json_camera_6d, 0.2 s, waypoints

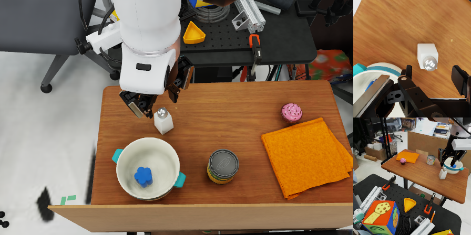R -34 -27 618, 2 46 89, 81 -53 26, 58. Camera 645, -2 -46 -89
{"arm": {"position": [-0.034, -0.027, 0.618], "rotation": [-0.586, -0.715, 0.382, 0.810, -0.528, 0.255], "gripper": 0.058}}

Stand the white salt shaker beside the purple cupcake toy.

{"arm": {"position": [-0.033, 0.002, 0.666], "rotation": [-0.577, -0.722, 0.381, 0.816, -0.521, 0.249], "gripper": 0.058}}
